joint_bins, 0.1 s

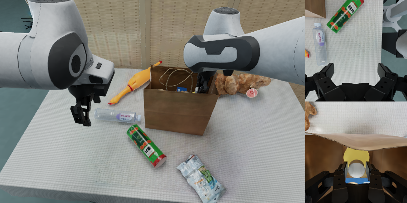R joints 0 5 13 -121 -2 126 60, 544 -124 235, 1 0 -100, -100 1 -1, 35. L joints 4 -41 -4 -151 -3 108 49, 324 244 320, -4 -1 -100, -100 3 4, 85. Camera 7 40 789, 63 3 -78, 9 -100 3

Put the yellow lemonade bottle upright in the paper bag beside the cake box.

128 128 128 128 128 128 128 0 128 128 128 128 128 128 128 255
